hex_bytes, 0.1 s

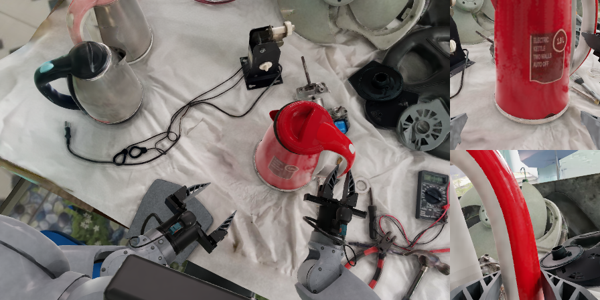R 272 808 218, 29 -8 95, 95 15 -28, 24. L -12 785 144, 68 35 64, 69 0 -73, 82. Camera 942, 0 95 31, 100 0 0

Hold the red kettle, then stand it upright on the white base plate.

8037F380680C8027FBFFF800800800800800800000
